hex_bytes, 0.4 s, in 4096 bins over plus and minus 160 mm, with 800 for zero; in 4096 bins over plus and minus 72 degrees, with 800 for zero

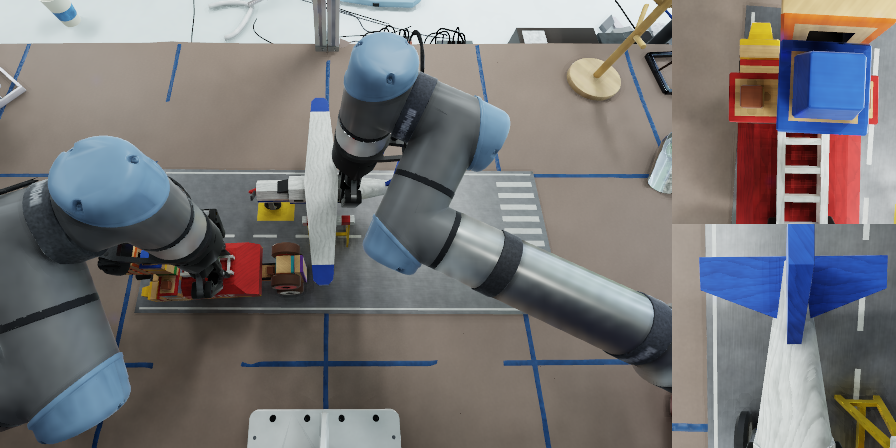R 21 591 293, -10 99 2, 2 2 -100, 51. L -189 564 134, 0 100 0, -6 0 100, 33. Camera 691, 1 94 35, 100 -1 0

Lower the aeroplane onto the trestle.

8128348188487EA7F8DF87FC7FC804800800800FEE
